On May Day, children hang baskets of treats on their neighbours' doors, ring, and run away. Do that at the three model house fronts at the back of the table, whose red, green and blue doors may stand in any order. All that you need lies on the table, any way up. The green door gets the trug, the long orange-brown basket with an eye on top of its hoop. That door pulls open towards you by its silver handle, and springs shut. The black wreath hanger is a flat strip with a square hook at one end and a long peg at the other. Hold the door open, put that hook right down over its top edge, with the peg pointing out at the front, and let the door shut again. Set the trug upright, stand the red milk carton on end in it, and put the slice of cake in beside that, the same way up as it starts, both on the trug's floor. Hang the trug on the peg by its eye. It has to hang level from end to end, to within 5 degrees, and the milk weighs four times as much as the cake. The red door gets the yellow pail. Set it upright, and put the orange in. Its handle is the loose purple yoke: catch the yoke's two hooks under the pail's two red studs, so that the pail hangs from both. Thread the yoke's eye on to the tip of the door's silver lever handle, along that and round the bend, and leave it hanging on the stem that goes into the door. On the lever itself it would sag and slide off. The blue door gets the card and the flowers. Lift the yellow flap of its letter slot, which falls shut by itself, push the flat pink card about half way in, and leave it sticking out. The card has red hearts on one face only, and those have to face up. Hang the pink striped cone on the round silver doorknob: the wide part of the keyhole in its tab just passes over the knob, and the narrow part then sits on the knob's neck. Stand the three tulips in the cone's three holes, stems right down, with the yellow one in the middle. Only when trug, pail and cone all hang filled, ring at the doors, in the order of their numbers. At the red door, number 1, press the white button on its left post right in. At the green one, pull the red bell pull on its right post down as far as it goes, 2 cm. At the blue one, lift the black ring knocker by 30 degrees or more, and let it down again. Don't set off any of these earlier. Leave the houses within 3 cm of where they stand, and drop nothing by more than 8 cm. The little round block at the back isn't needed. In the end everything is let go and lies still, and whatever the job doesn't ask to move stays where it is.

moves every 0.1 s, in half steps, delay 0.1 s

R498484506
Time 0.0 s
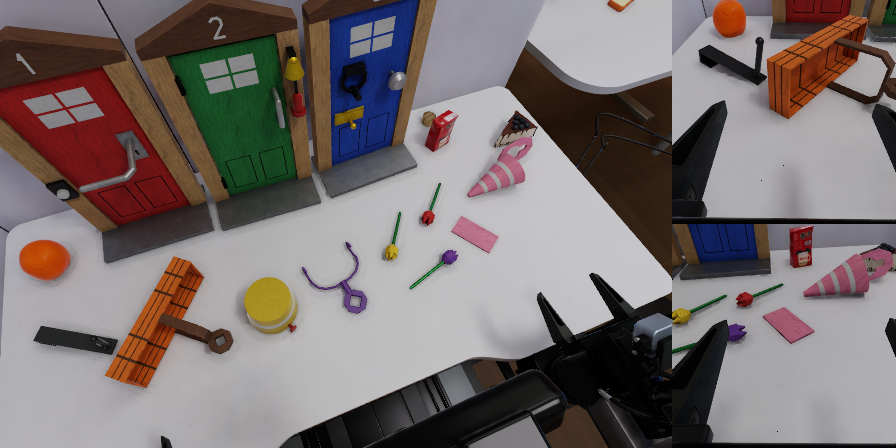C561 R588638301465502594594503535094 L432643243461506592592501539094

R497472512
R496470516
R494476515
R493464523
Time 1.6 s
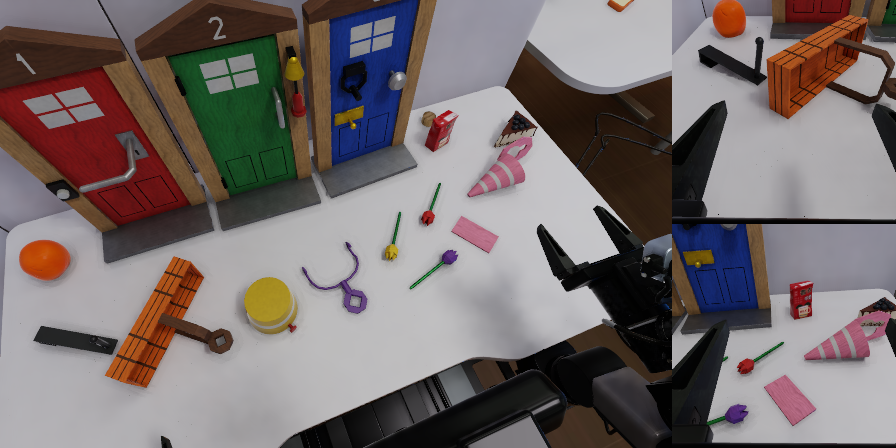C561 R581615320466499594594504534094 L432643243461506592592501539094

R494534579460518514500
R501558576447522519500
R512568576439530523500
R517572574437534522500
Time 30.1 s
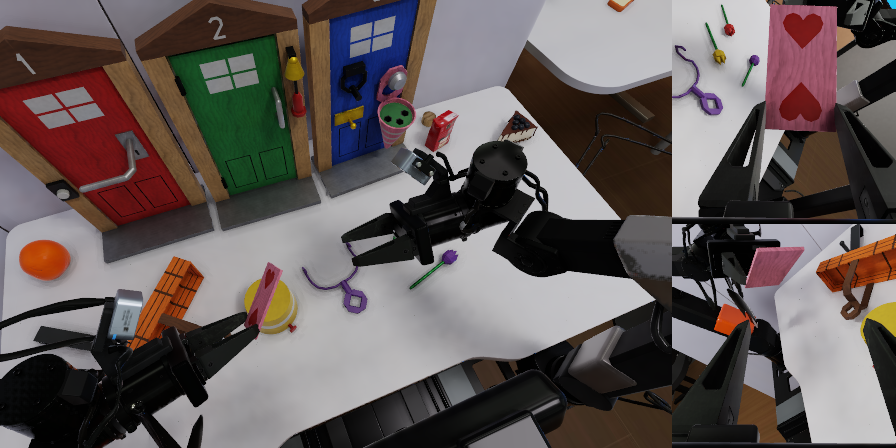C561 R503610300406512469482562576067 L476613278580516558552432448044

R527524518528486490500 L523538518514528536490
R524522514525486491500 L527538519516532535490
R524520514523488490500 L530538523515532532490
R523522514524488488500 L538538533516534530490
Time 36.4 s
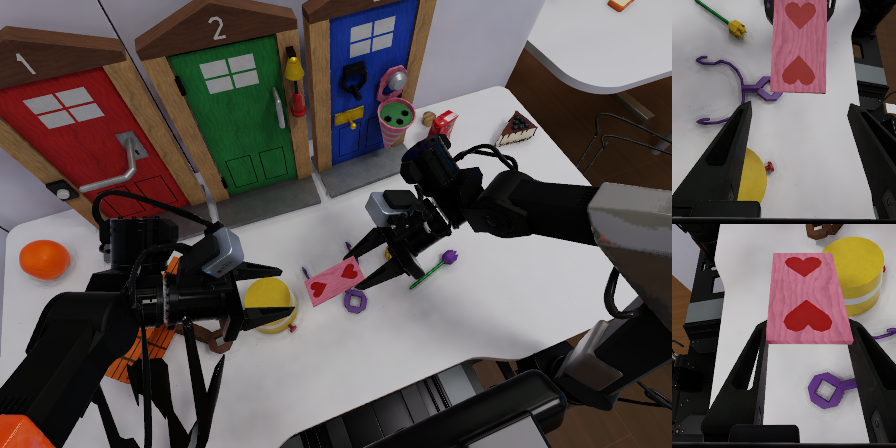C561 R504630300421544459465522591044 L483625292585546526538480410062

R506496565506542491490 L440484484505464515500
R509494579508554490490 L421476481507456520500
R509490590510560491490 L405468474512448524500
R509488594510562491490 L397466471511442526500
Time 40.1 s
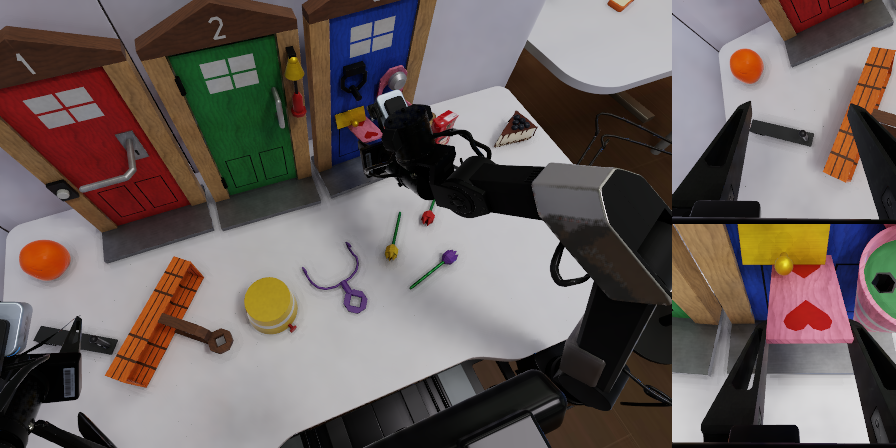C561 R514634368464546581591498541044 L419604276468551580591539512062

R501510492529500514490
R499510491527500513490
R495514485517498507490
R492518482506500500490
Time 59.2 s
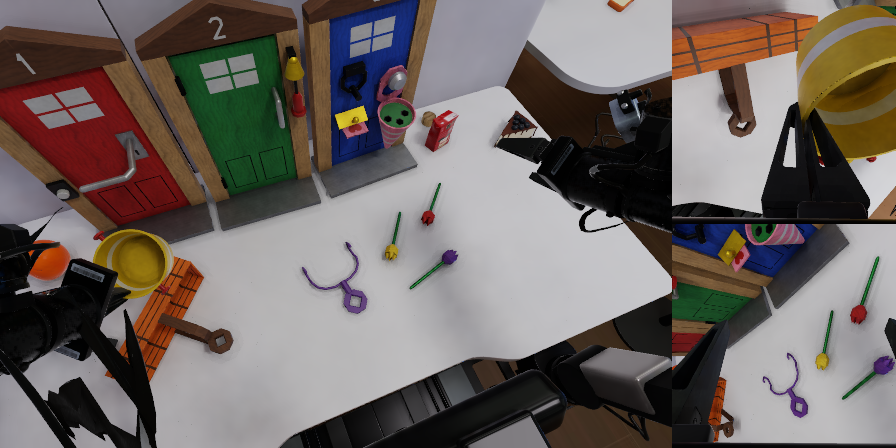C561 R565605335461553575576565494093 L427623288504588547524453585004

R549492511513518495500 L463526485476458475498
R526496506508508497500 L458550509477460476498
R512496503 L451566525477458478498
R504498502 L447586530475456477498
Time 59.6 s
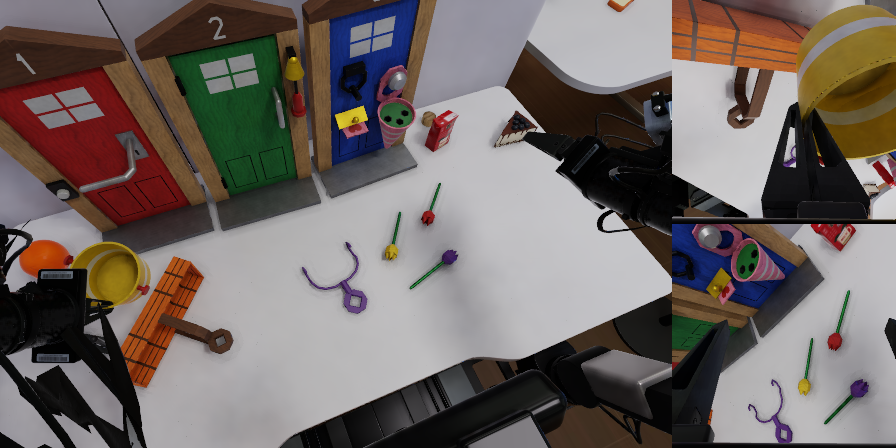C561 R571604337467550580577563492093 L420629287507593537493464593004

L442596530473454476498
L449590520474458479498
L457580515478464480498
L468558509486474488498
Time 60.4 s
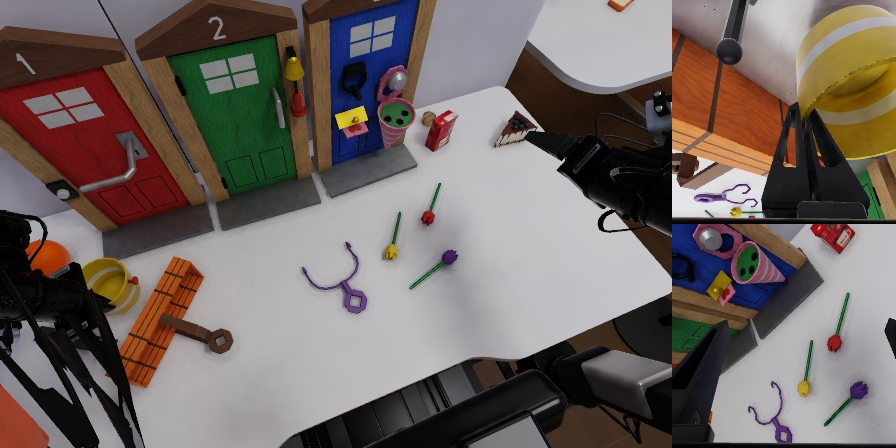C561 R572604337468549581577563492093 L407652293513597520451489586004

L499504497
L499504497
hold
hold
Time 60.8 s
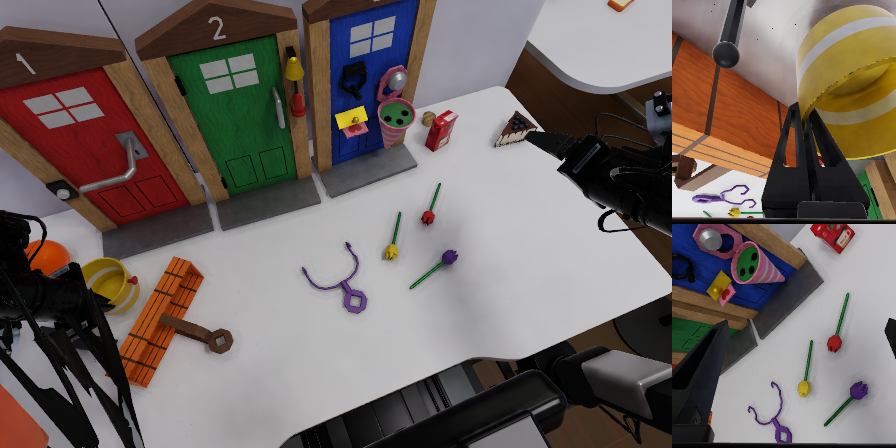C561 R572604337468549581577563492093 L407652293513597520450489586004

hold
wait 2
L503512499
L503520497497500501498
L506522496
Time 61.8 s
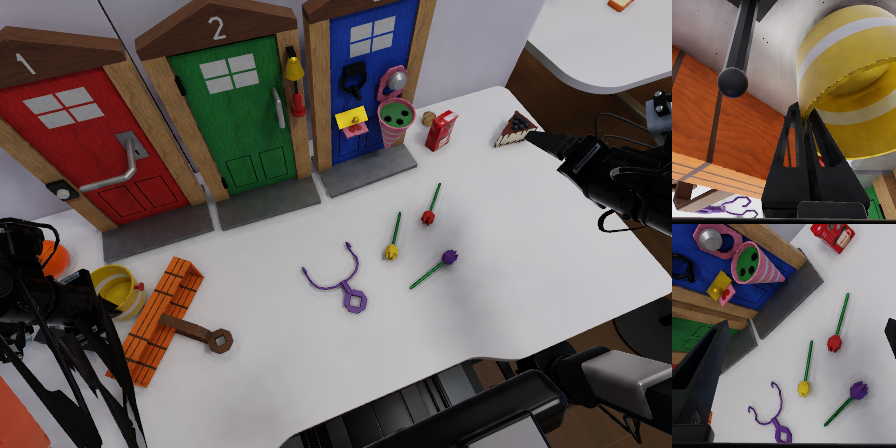C561 R572604337468549581577563492093 L408658292513597518450491586004

L502512501
L502508501
L502504501
hold
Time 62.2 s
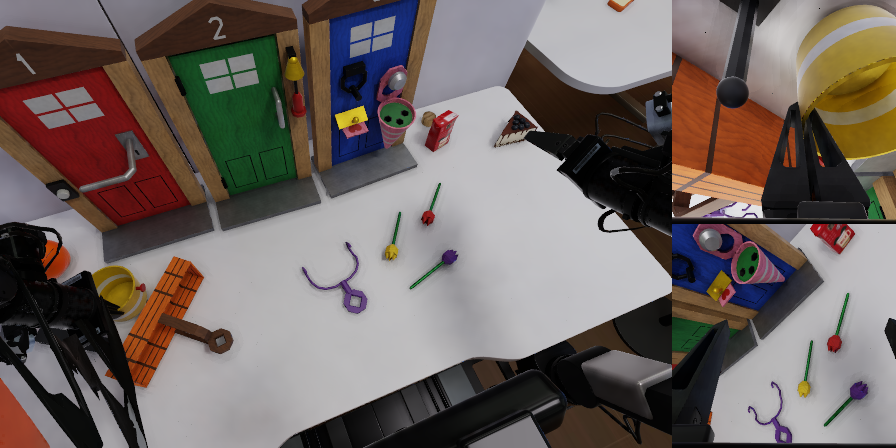C561 R572604337468549581577563492093 L408659292512597519450489586004

hold
hold
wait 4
L500502500498500499522
L500502500498500499522
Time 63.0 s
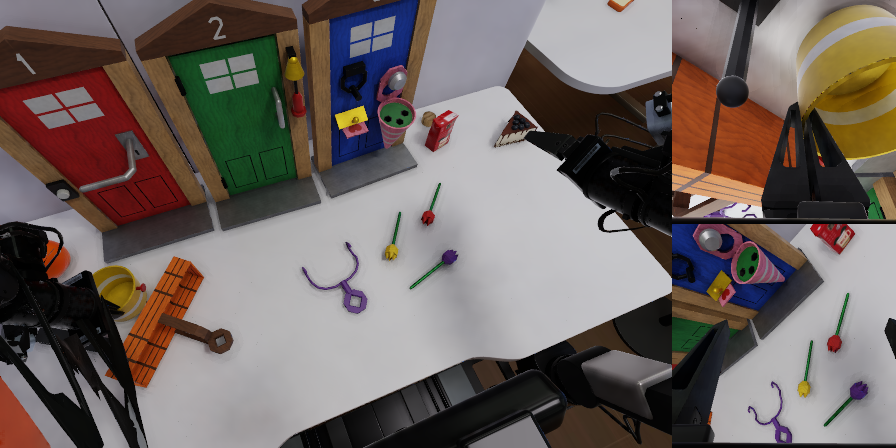C561 R572604337468549581577563492093 L408659292512598519450490586009

L500500500500500500516
L500494500
L500496500
L500496500
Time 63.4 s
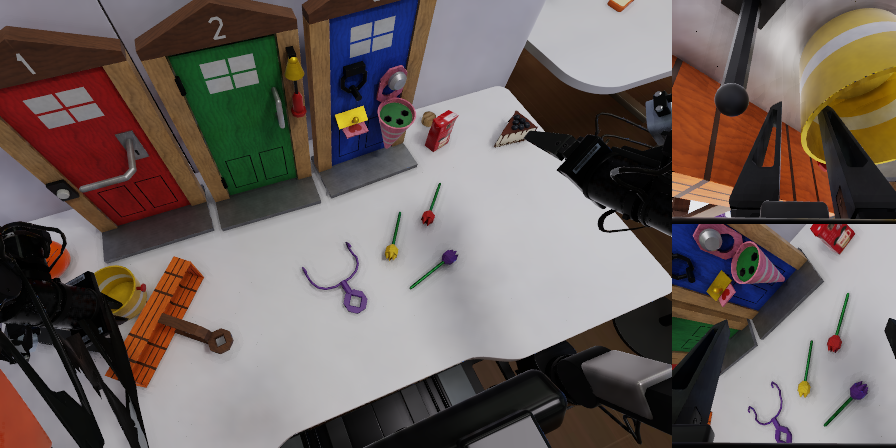C561 R572604337468549581577563492093 L408660292513598518450491586024

hold
L496474494
L493452491
L484438491504506506540
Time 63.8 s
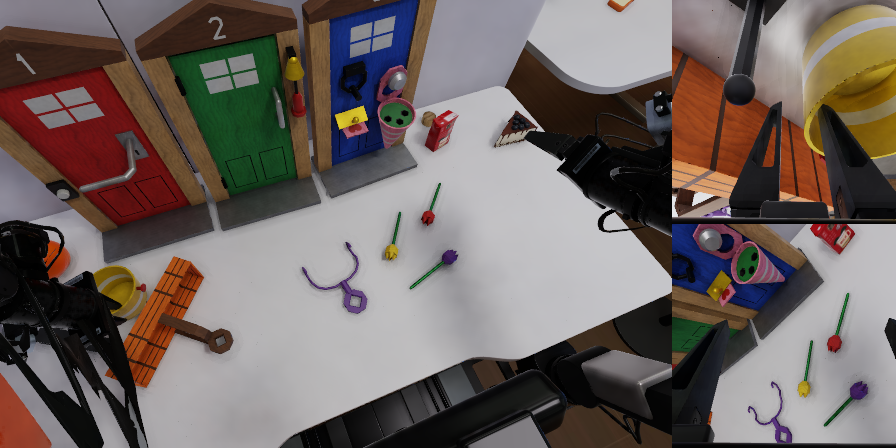C561 R572604337468549581577563492093 L408656291513598517450492586024

L478438491505510513540
L473452498506524528540
L471462503505536541536
L468470509505542547524
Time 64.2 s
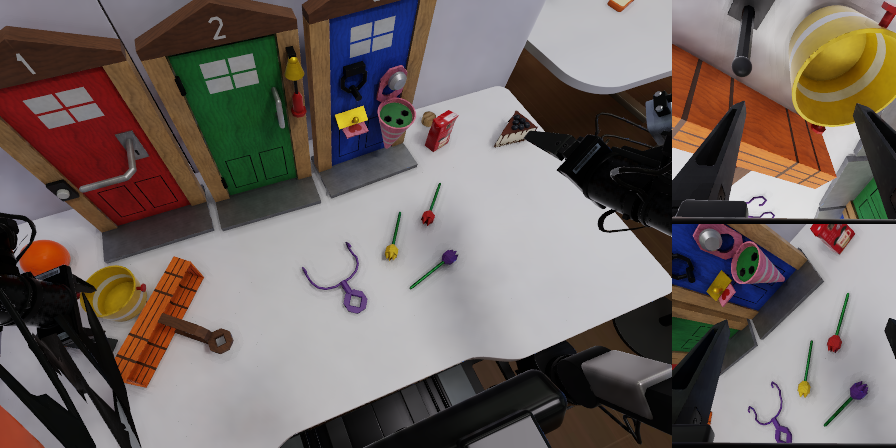C561 R572604337468549581577563492093 L403647290502598518463484591077

L466472510503544551510
L464482514500538548500
L465492518498534542500
L452512534495532543500
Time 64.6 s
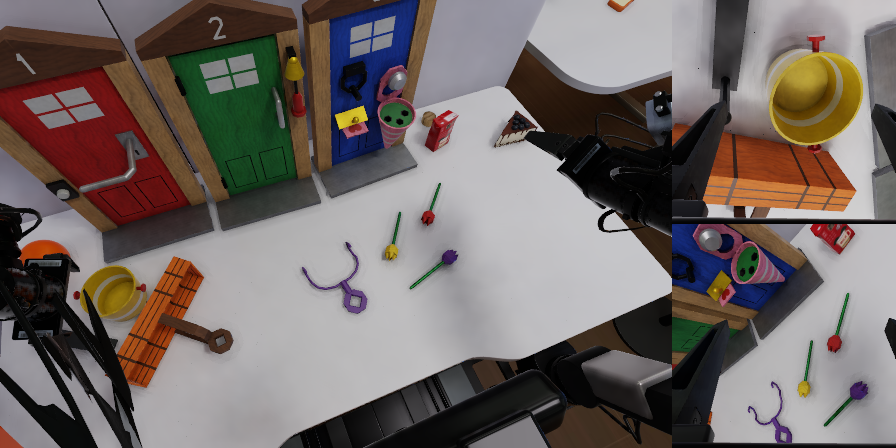C561 R572604337468549581577563492093 L396642293474594524499475597093

L441528549493530543500
L431542563489528543500
L425554569484526545500
L434550562486522540500
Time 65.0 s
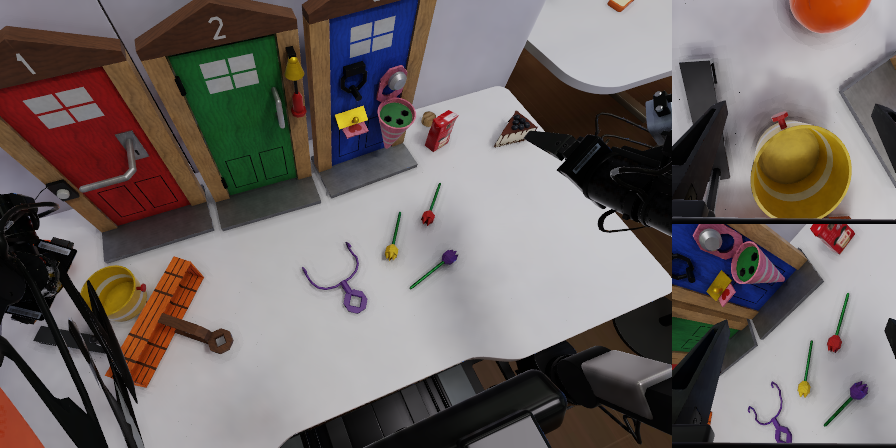C561 R572604337468549581577563492093 L383645303450582528527484595093

L444544553487518531500
L458530539490510524500
L467520532493506517500
L482512517496504509500
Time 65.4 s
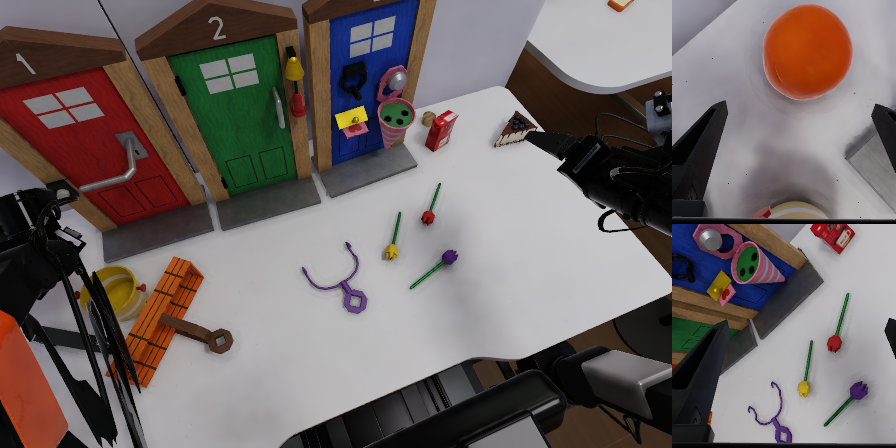C561 R572604337468549581577563492093 L372652313437573527539499592093

L493504508
hold
hold
hold
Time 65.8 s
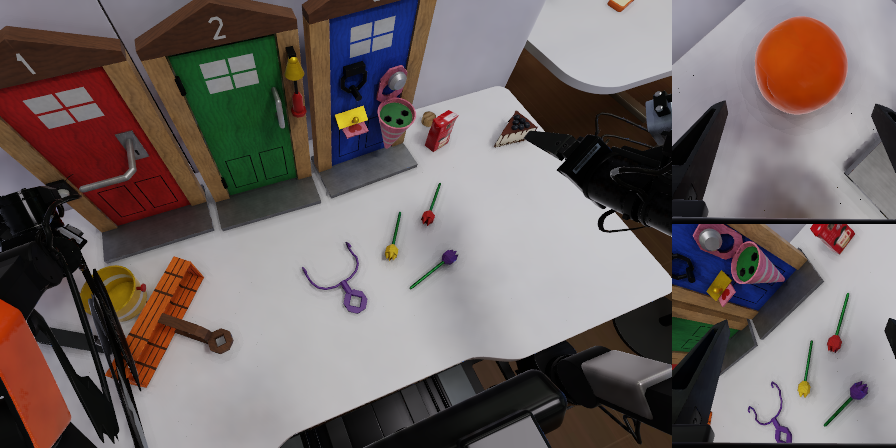C561 R572604337468549581577563492093 L371653314435571528540500592093

L484514508
L471524514
L465530512496500498500
L478520506
L483512506
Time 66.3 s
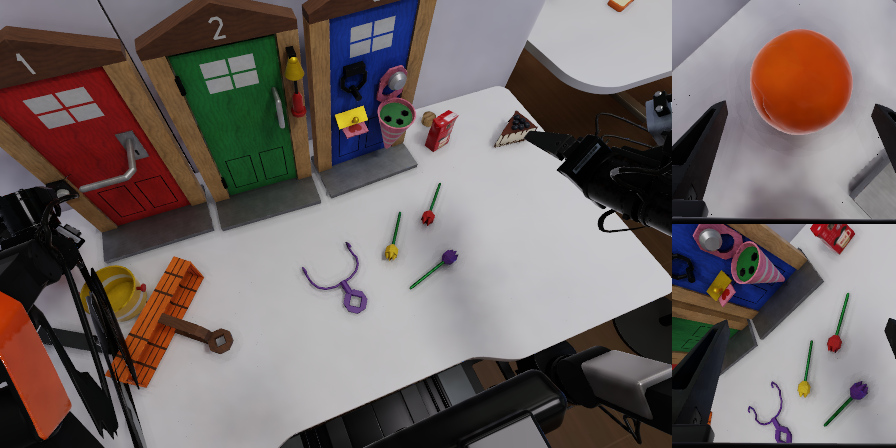C561 R572604337468549581577563492093 L367656316435571527540502592093

L484514507
L483516506
L484516502
L488512504
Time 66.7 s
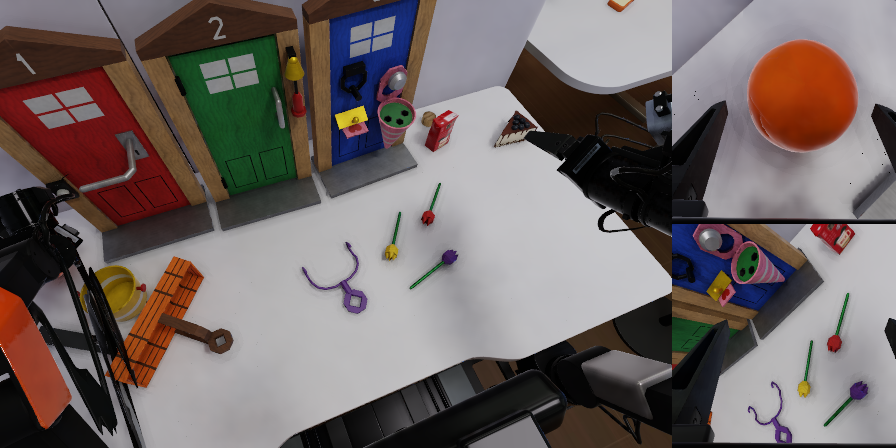C561 R572604337468549581577563492093 L364659317435571527540502592093

L488510504
L487512505
L486514503
L490510503500500500460
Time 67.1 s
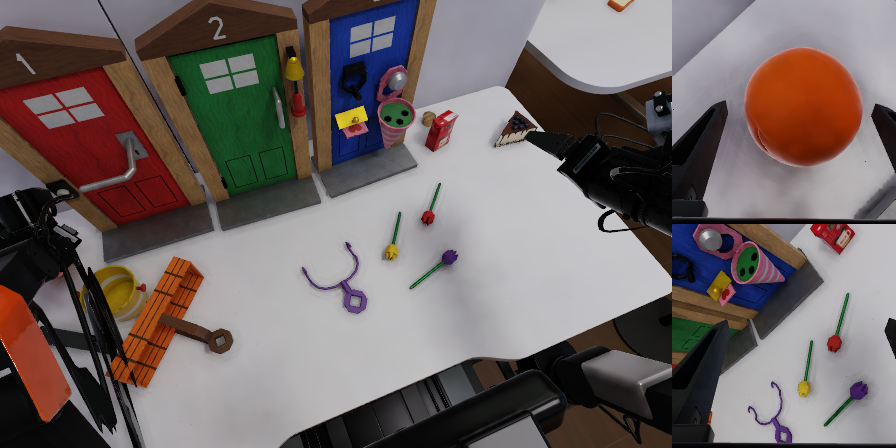C561 R572604337468549581577563492093 L363660318435571527540502592093

L494506500500500500460
L496502500500500500460
L496502498500500500460
L496502498500500500460
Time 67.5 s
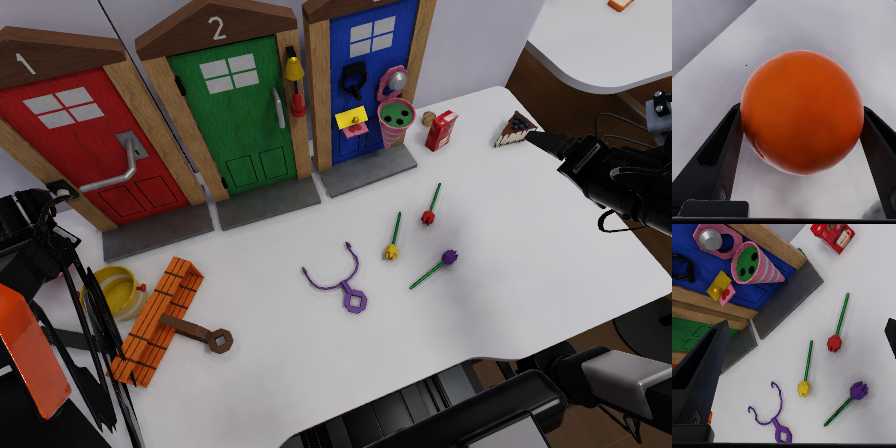C561 R572604337468549581577563492093 L362661319435571527540502592069

L496502498500500500460
hold
hold
hold
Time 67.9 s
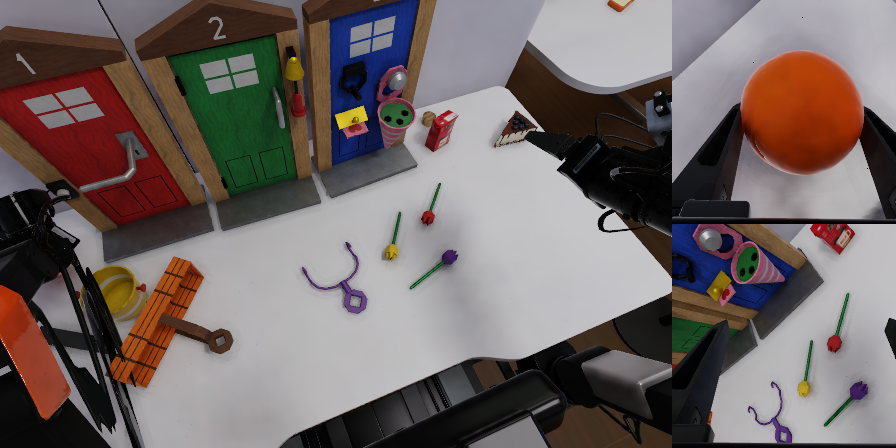C561 R572604337468549581577563492093 L362661319435571527540502592068

hold
L504476502
L506452502
L512432496
L517418490504498502490
L541424469502496501490
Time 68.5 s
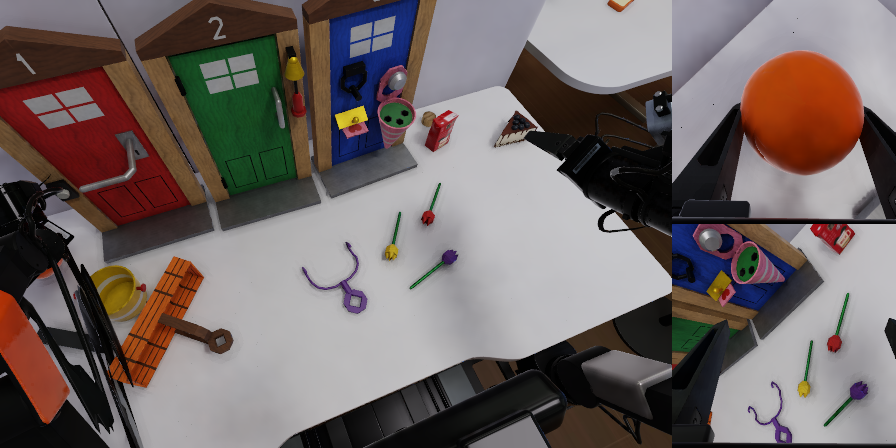C561 R572604337468549581577563492093 L363652317436572526540503591068

L560438453501496498490
L579448444501496498490
L584452441499496497490
L592474455499494497490
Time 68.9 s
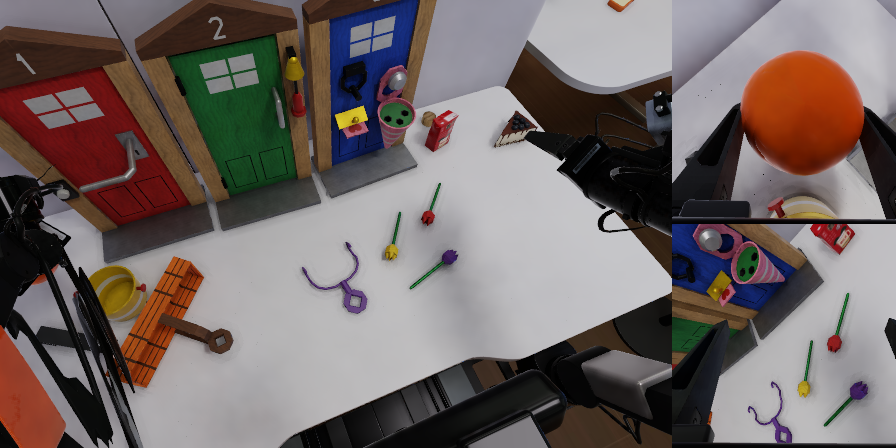C561 R572604337468549581577563492093 L374642309435572524537502593068

L595492468500492500490
L599510480497492501490
L595518485497492501490
L575514490
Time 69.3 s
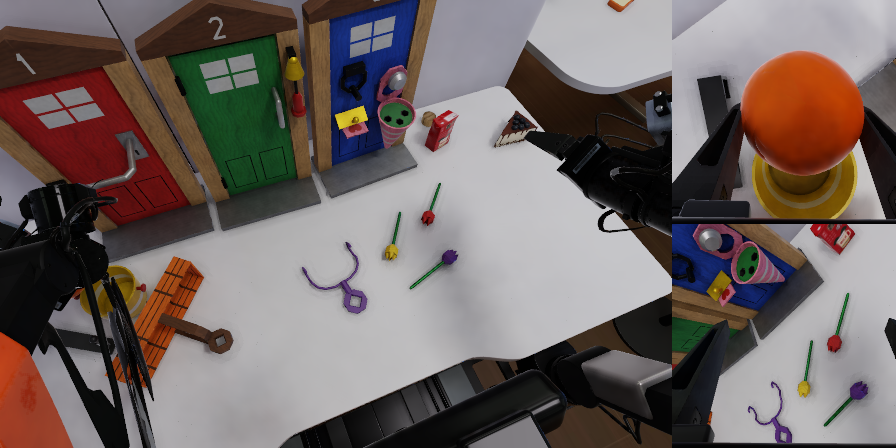C561 R572604337468549581577563492093 L391641303433572520529501596068

L556510490499498502490
L527502492
L512500496
L503498497
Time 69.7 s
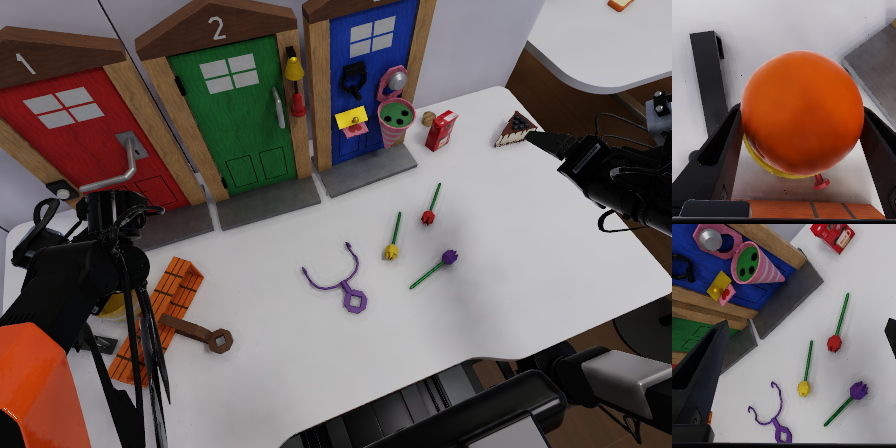C561 R572604337468549581577563492093 L400643302433571519528502596068

L502496496
L502498496
L502496496
hold
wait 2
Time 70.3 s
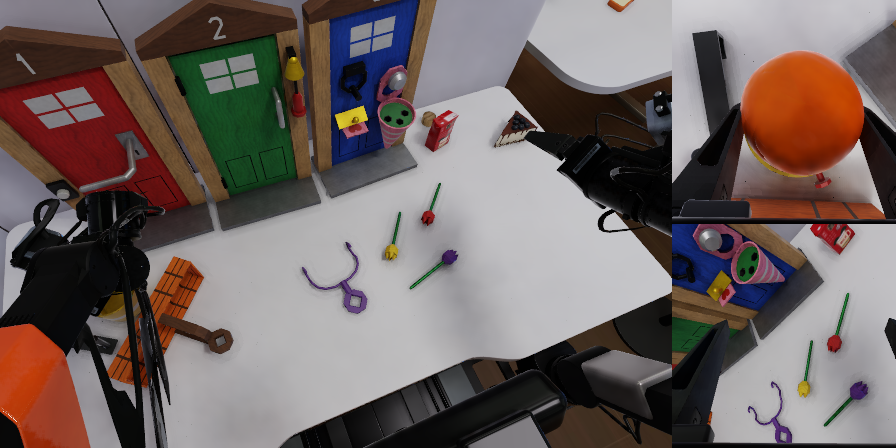C561 R572604337468549581577563492093 L400643302432571518528502596068

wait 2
L501516503501502503490
L502530505
L503530503501502503490
L502526501
L500524500
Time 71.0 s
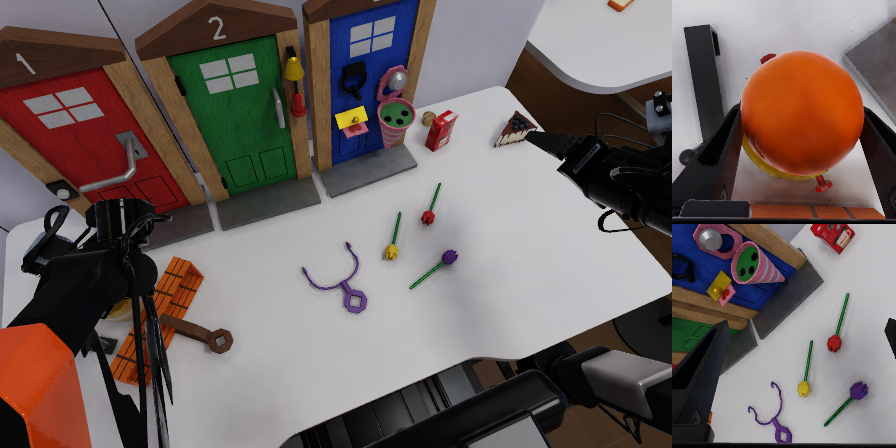C561 R572604337468549581577563492093 L400647302431570520528500596068

L500522500
L499518502
L499518502
L499520502
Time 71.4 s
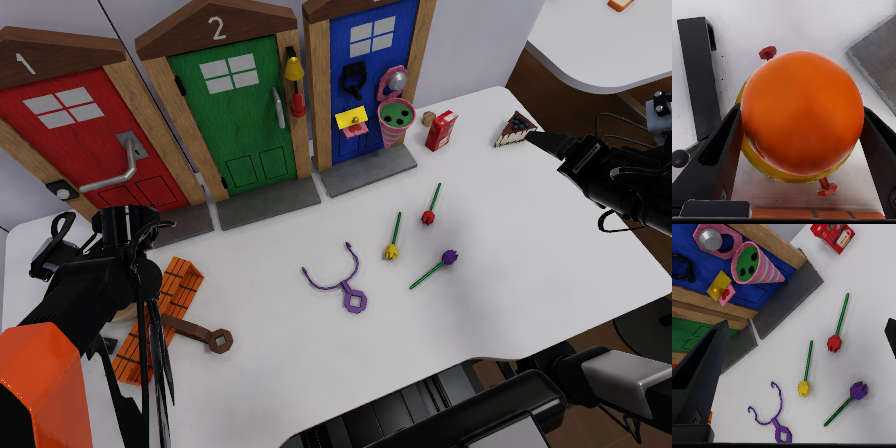C561 R572604337468549581577563492093 L401650302431570520528500596068

L499520502
L499518502
L500512500
L500508500
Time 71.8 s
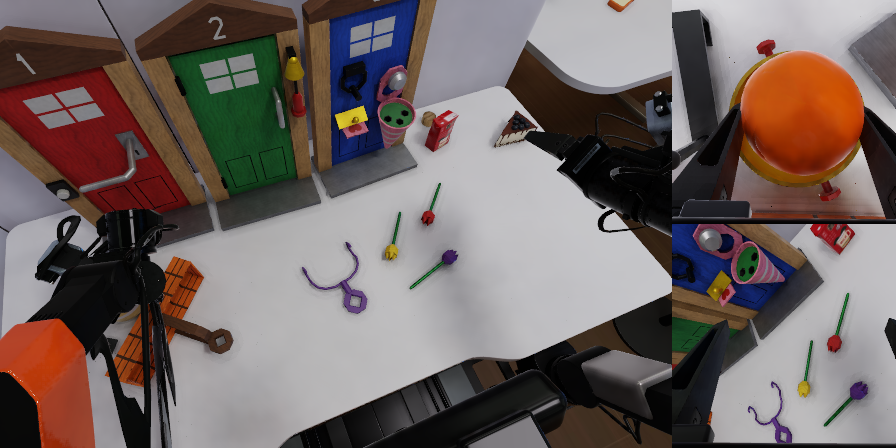C561 R572604337468549581577563492093 L401652302431570520528500596068

L499504502
L499504502
L499504502
L499504502
hold
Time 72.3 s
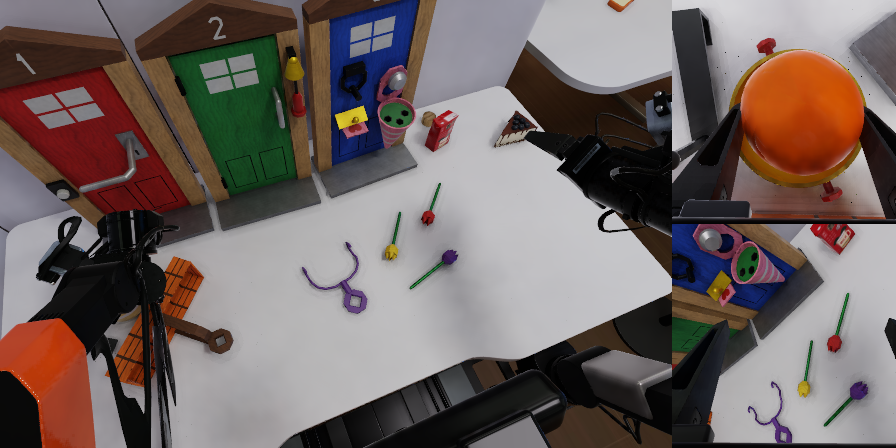C561 R572604337468549581577563492093 L401652302431570520528500596068

hold
hold
hold
hold
L500500500500502500514
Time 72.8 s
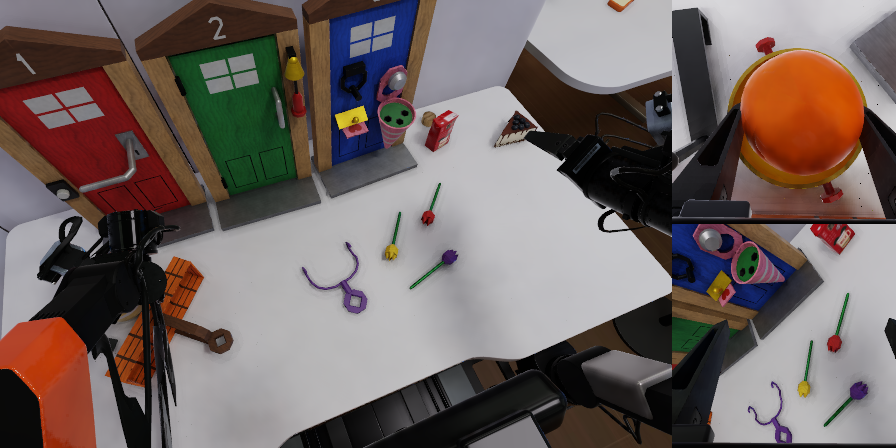C561 R572604337468549581577563492093 L401653302431570520528501596068

L500500500500502500507
hold
hold
hold
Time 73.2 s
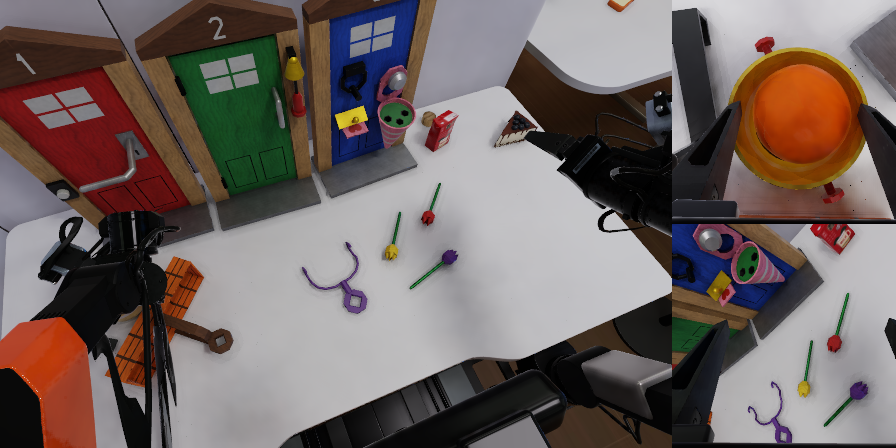C561 R572604337468549581577563492093 L401653302431570520529501596075

hold
hold
R485512490500496496471 L507476499
R471524482501492492471 L514452497501498498500
R446546463503482486483 L523430496
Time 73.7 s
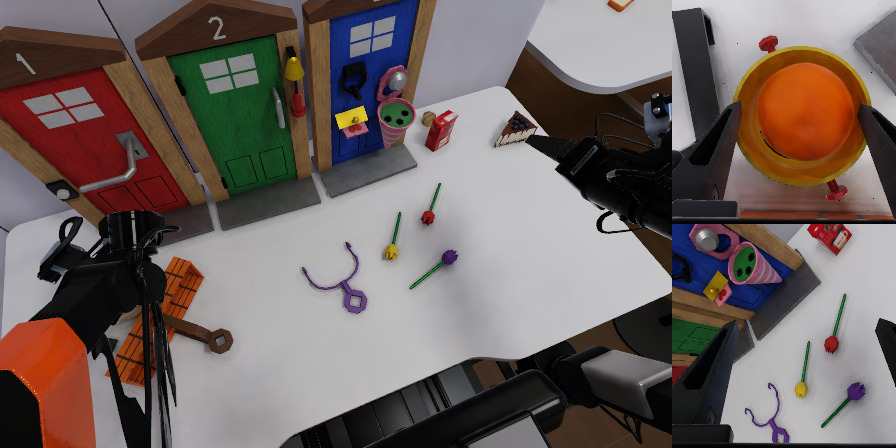C561 R571605336469550581579561493074 L401652301431570519529503596075

R431560452503476482500 L527422498
R413578439503470477500 L538434496504514506500
R404586433502468475500 L549448496505526509500
R400592427501464472500 L575456492505542513500
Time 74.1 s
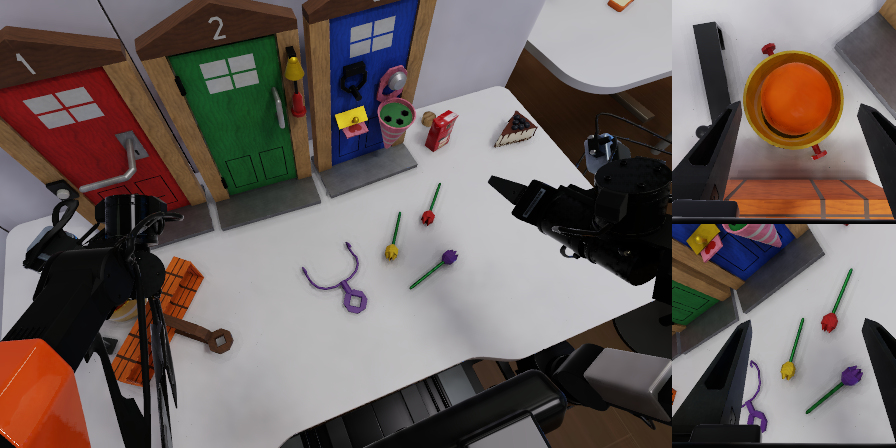C561 R557618327465551578587548507065 L408638300432568526536501593075

R399594429501464470500 L591458488508554518500
R401596430502466468500 L606458485509564521500
R401598430503466467500 L609456482509566521500
R403600430503468467500 L611456482507566520500
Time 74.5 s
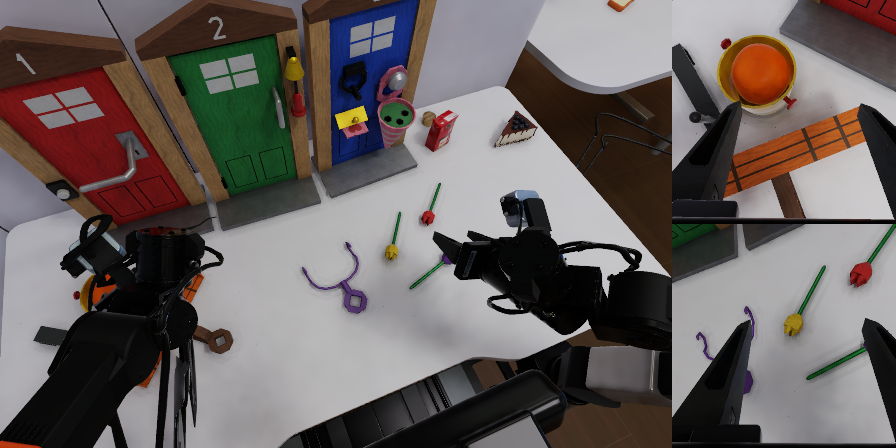C561 R541632316460555573591534524065 L425631299438559552567505574075

R405602431504468465500 L613456483508568518500
R409600433504470465500 L613456483510568519500
R412596436505470467500 L611456482510566519500
R423584445505474472500 L611456482510566519500
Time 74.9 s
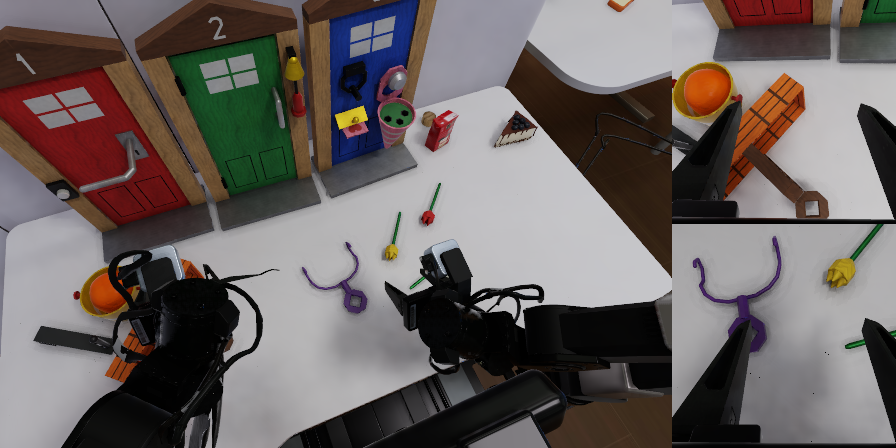C561 R522650303457561567589513545065 L450621296465547581594517530075

R436572455503480476500 L611454482510566519500
R453556466503486482500 L609452482510566519500
R463544474503490486500 L606452483508564518500
R481526484501494492500 L590460485507554516500
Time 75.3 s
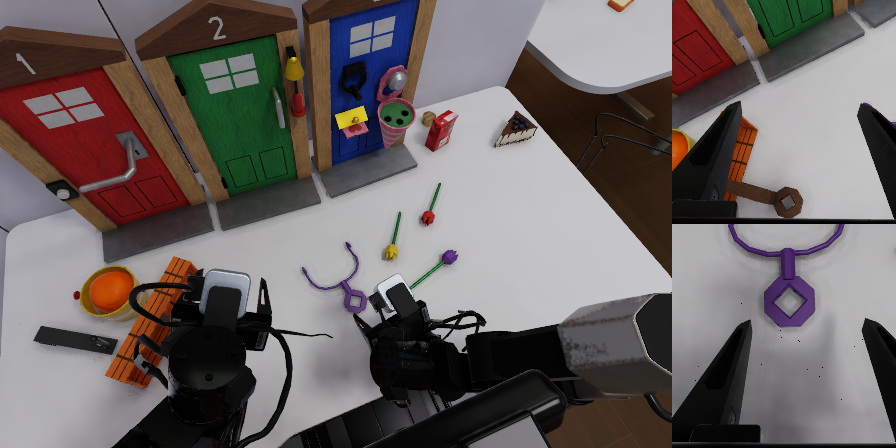C561 R514659296458565564585503553065 L469614293496542591595530491075

R490514492 L578466489505546513500
R497504497 L558476491503534508500
R497500497 L542478493502524505500
R497500497 L520488498500512504500
